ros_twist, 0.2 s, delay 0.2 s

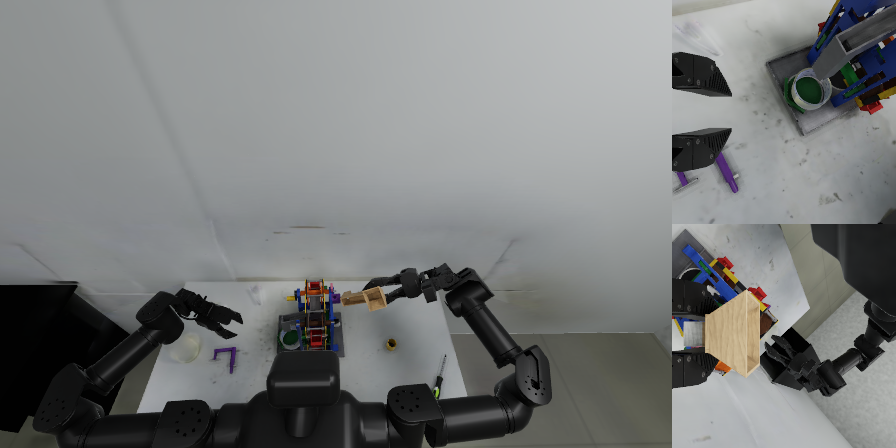R 357 -190 385, -5 89 -45, 70 36 62, 30. L 344 284 172, 10 -32 -94, -90 38 -22, 37. Camera -91 -56 1232, 67 -3 -74, -2 -100 2

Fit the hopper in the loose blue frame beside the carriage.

right_twist: {linear: {x: -0.006, y: -0.026, z: -0.074}, angular: {x: 0.15, y: 0.46, z: -0.18}}
right_gripper: {position: 0.000}
left_twist: {linear: {x: -0.019, y: 0.096, z: -0.098}, angular: {x: 0.08, y: 0.19, z: 0.46}}
left_gripper: {position: 0.037}
